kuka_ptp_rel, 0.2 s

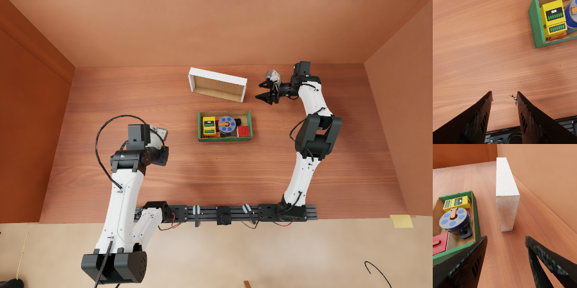R joints -7 138 116 -50 -59 -68, 529 -177 112, 27 82 -50, 94 -33 -4, 62. L joints 0 63 53 -60 4 14, 234 241 151, 34 -7 -94, -23 -97 -2, 39. Camera 39 25 878, 30 0 -95, -1 -100 0

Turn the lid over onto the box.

R: PTP_REL {A1 -0.05, A2 3.20, A3 4.53, A4 -3.75, A5 -1.20, A6 -2.92}
R: GRIP(62.8)
L: GRIP(40.1)
